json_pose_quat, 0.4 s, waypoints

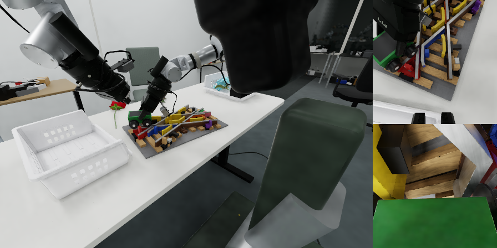R 394 136 95, 32 52 -79, -85 53 0, 72. L 243 273 242, 14 -60 -79, -97 -22 0, 16. Camera -295 509 447, 62 -62 -48, -70 -71 0
{"right": {"position": [0.394, 0.136, 0.095], "rotation": [0.281, -0.460, 0.828, 0.156], "gripper": 0.072}, "left": {"position": [0.243, 0.273, 0.242], "rotation": [0.202, 0.739, -0.589, 0.256], "gripper": 0.016}}

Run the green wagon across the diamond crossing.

{"right": {"position": [0.394, 0.136, 0.094], "gripper": 0.088}, "left": {"rotation": [0.201, 0.740, -0.589, 0.256]}}
